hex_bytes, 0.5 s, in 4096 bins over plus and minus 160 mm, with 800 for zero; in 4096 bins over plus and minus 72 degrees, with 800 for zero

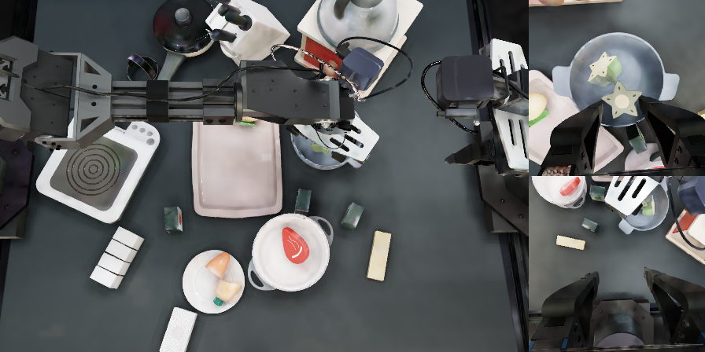R 232 574 205, -39 92 0, -1 0 100, 54. L 86 724 250, 12 98 16, 83 -1 -56, 43. Camera 787, -1 97 26, 100 1 0

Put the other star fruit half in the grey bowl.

8008008008008008000007FE7FF7FE7F88057FB000
